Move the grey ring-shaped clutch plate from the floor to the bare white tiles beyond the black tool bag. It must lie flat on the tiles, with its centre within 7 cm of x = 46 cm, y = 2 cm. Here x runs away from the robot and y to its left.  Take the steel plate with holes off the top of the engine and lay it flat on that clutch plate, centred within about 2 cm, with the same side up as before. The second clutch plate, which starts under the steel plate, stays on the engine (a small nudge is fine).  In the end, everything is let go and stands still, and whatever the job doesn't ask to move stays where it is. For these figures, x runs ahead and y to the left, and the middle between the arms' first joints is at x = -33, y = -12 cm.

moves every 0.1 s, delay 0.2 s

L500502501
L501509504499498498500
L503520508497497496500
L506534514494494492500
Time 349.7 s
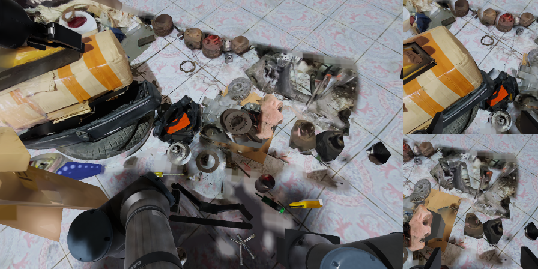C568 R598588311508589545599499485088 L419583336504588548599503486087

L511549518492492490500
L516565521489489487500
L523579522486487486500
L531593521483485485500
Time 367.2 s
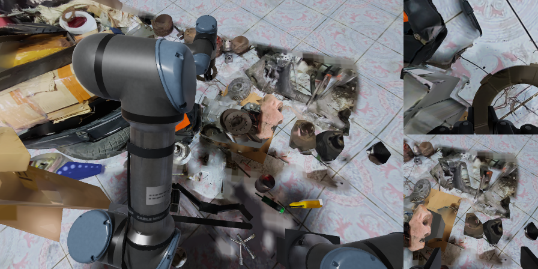C568 R598588311508589545599499485088 L492712409496600505483495598019

L513579541497487497490
L512575535497488497490
L509565527497489498490
L506550519498492498490
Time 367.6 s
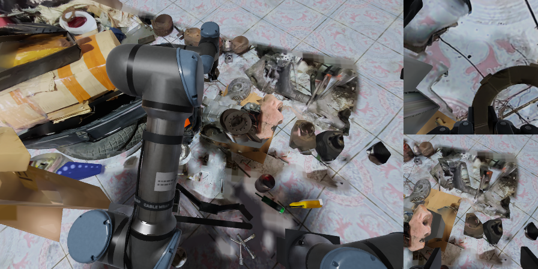C568 R598588311508589545599499485088 L496730421498600502472497596019

L503533511498495499490
L501520506499497499490
L500510503
L500505501
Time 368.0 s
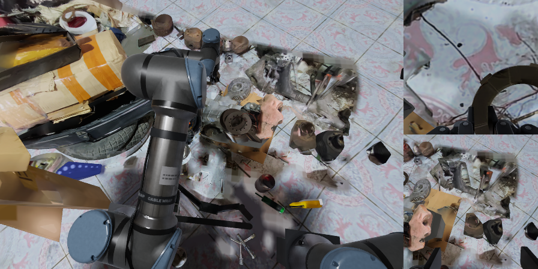C568 R598588311508589545599499485088 L498742426500600500466499594019

L499503500
hold
hold
hold
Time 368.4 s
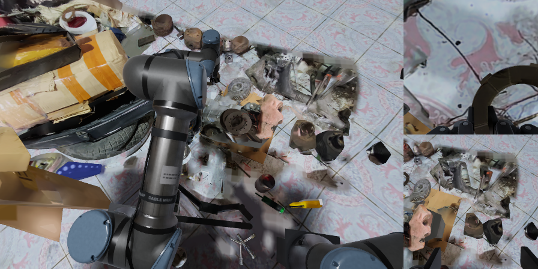C568 R598588311508589545599499485088 L498745427500600500465500594019

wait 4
L500504499
L500509499
L500513498
L500515498
L500514498
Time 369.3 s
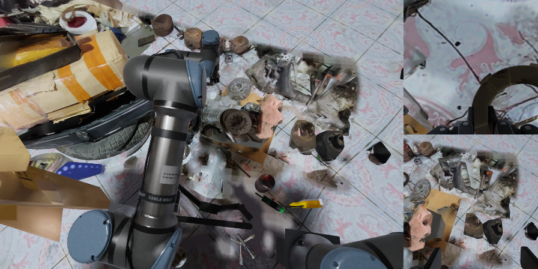C568 R598588311508589545599499485088 L498746427500600500464500593019

L500513499
L501511500
L501510500
L501507500
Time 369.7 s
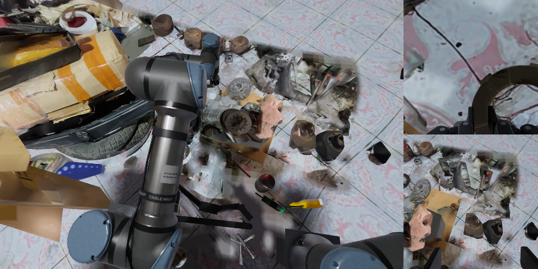C568 R598588311508589545599499485088 L497749426500600500464500593019

L501505500
L501502500500500500514
L501501501500500500513
L501500501500500500519
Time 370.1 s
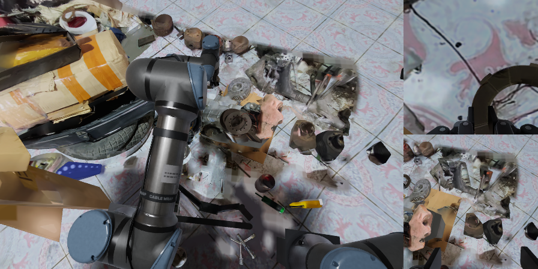C568 R598588311508589545599499485088 L497751426500600500464500593019

L501499501500500500519
L501498500500500500518
L500498500500500500505
L500494499
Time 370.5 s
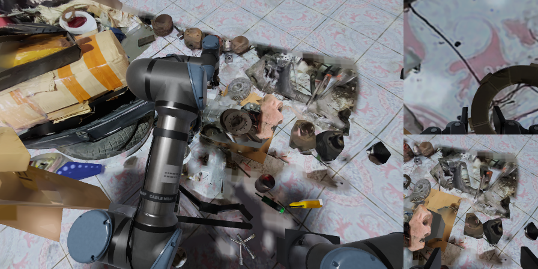C568 R598588311508589545599499485088 L497752426500600500464500593034

L500490500
L500484500
L500478500
L500481501
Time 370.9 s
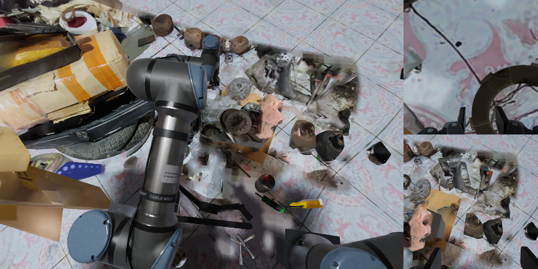C568 R598588311508589545599499485088 L498752426500600500464500593038

L500486500
L500490500
L500494500
L500495500
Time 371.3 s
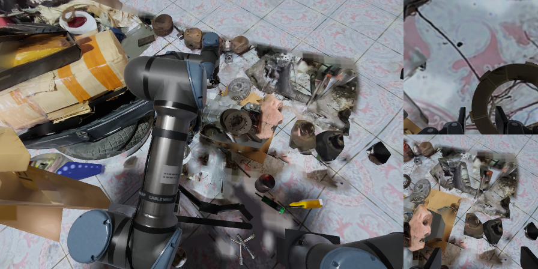C568 R598588311508589545599499485088 L498748426500600500464500593037

L500496501
L500497501
L500498501
hold
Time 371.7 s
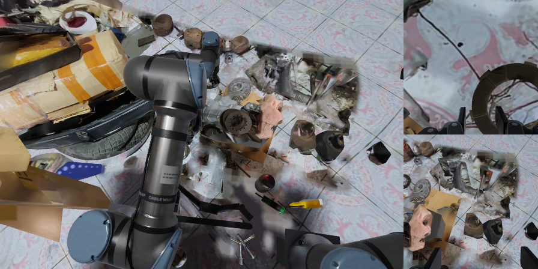C568 R598588311508589545599499485088 L498747426500600500464500593037

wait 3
L501496499500501500500
L503482496500505501500
L507461491501510501500
L511436483502517502500
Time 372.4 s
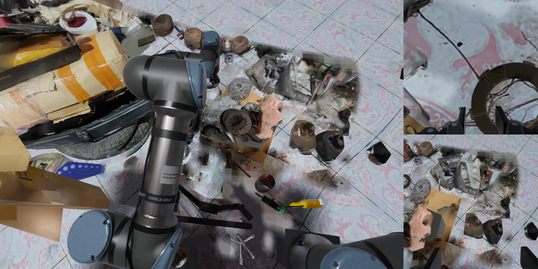C568 R598588311508589545599499485088 L498746426500600500464500593037

L514411473503524502500
L516390461503530503500
L516373448504535504500
L512399456503529503500
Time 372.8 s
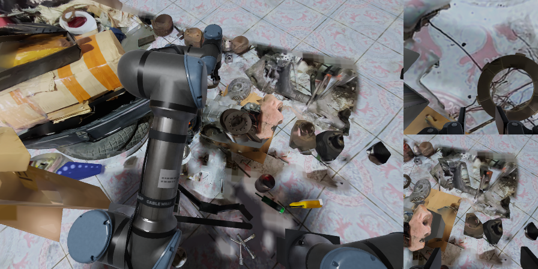C568 R598588311508589545599499485088 L500732423499600501476499597037

L511392444503532504500
L508389432503534504500
L505412443502528503500
L503405429503531504500
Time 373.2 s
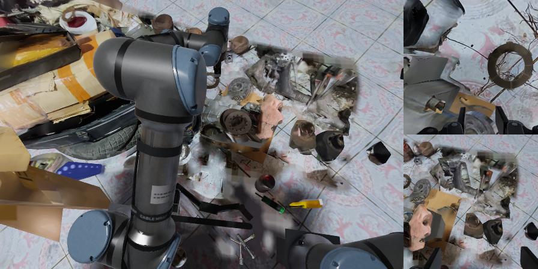C568 R598588311508589545599499485088 L503708413497600504499496600037

L499403418503534505500
L498424432502528504500
L495422421502531504500
L491426414502532505500
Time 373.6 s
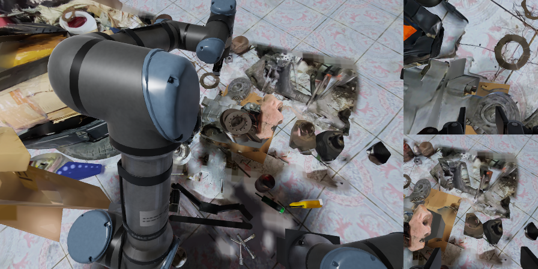C568 R598588311508589545599499485088 L504684398496600507525494597037

L488427406502534505500
L485433404503534505500
L484444410502531505500
L485457423502526505500
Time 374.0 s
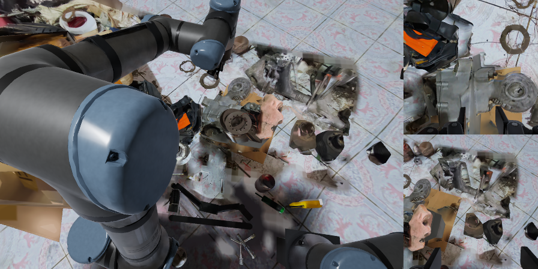C568 R598588311508589545599499485088 L503663376495599511552494585037

L488471442501519504500
L491482462501512503500
L495491478501507501500
L497496489500504501500
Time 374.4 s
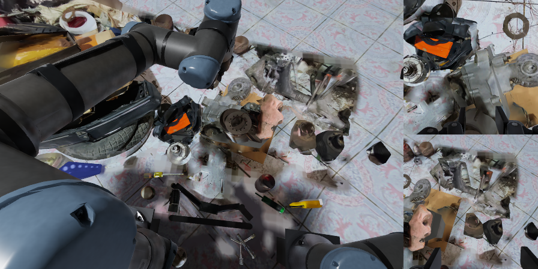C568 R598588311508589545599499485088 L499651357494599514570494571037

L499498495
L499500498
hold
hold
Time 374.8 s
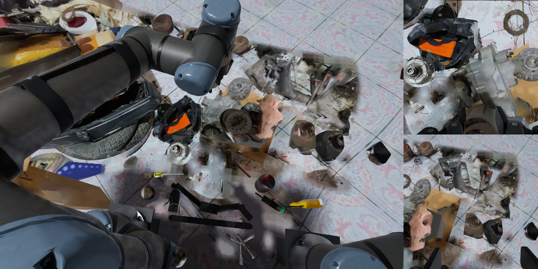C568 R598588311508589545599499485088 L498649353493599515573495568037

hold
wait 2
L518520476496505498500
L547555428487516495500
L560571401483521494500
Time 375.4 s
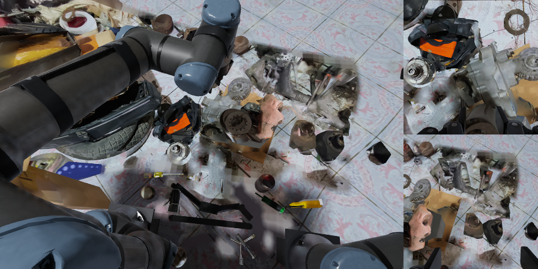C568 R598588311508589545599499485088 L498649352493599514574495567037

L552563411484519495500
L536545435489513496500
L519526462493508498500
L509513481497504499500
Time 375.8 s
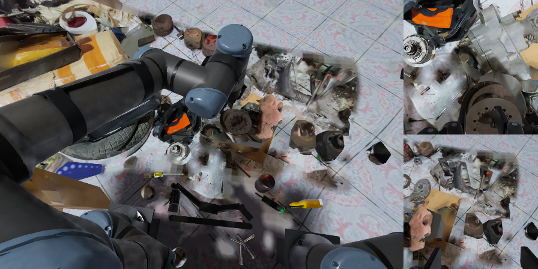C568 R598588311508589545599499485088 L508661337498600506581499558037

L504507491
L502503496
L501502498
hold
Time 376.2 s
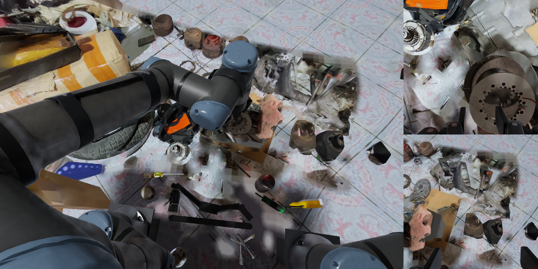C568 R598588311508589545599499485088 L513667328500600500585500553037

hold
hold
L500499502
hold
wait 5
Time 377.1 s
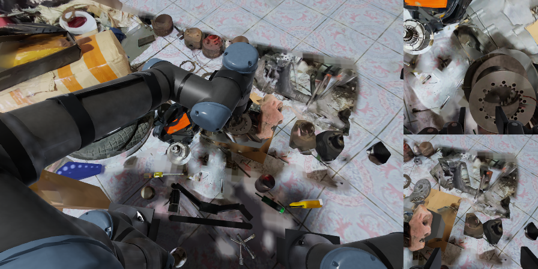C568 R598588311508589545599499485088 L513668327500600500585500553037

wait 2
L500506499
L499512499
L499518498
L499520498
L499521498
L499521498
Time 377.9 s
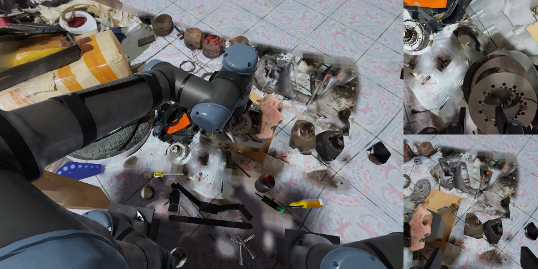C568 R598588311508589545599499485088 L513669327500600500585500553037

L499519498
L499516498
L499511499
L499507499
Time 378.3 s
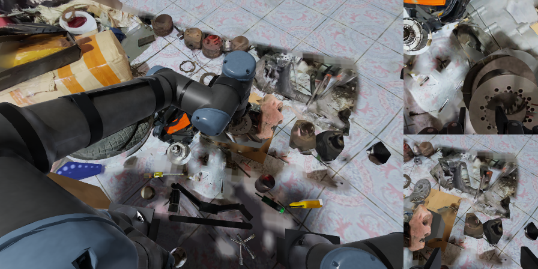C568 R598588311508589545599499485088 L513674327500600500585500553037

L500504499
L500503499
L500502499500500500462
L500502499500500500462
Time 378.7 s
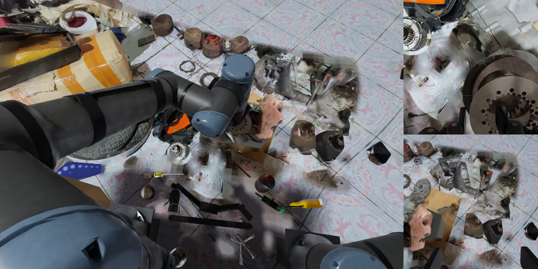C568 R598588311508589545599499485088 L513676327500600500585500553037

L500501499500500500462
hold
L500500499500500500472
L500500499500500500475
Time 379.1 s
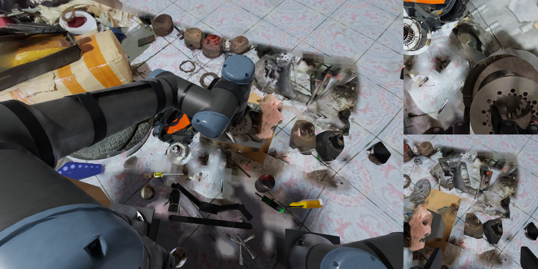C568 R598588311508589545599499485088 L513676327500600500585500553026

L500500500499500500475
L500500500499500500475
hold
hold
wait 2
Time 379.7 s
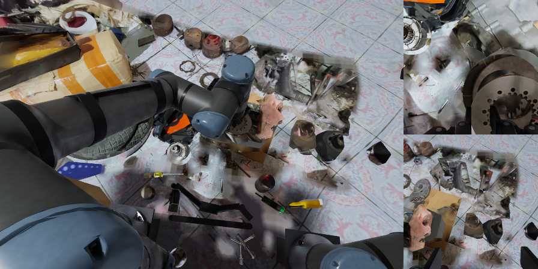C568 R598588311508589545599499485088 L513677327500600500585500553024

L499497500
L498494500
L492493501
L487493502
L484494503
L485496503501500500476
L485496503501500500476
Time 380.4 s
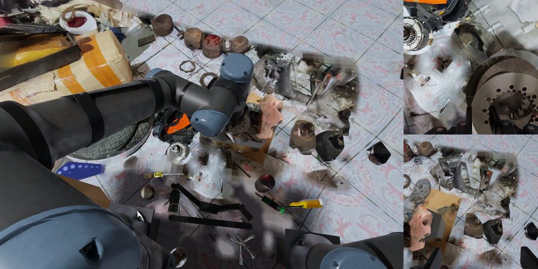C568 R598588311508589545599499485088 L511676327500600499585501553023

L486496503501500500476
L486495503
L486495503
L487495503
